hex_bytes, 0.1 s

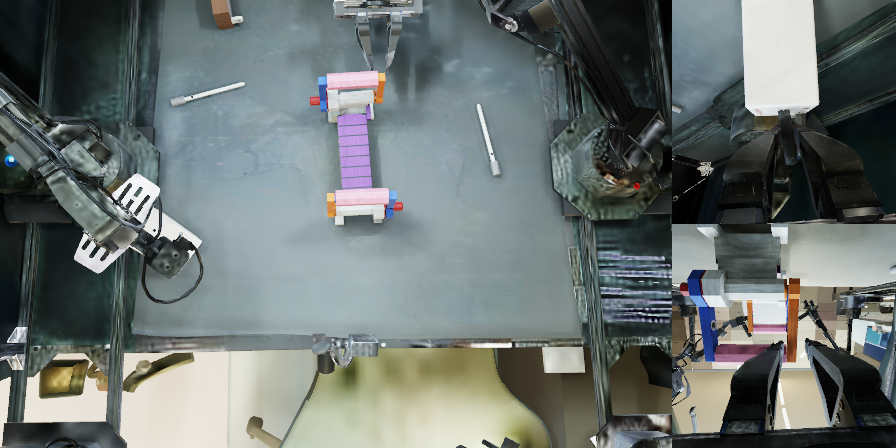R 68 915 456, 4 35 -94, 100 4 6, 21. L -358 888 177, -30 94 19, -54 0 -84, 11. Camera 1039, -1 98 18, 100 1 0

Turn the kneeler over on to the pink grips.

800800800800800800A9781D7FA7F5806802826FFF
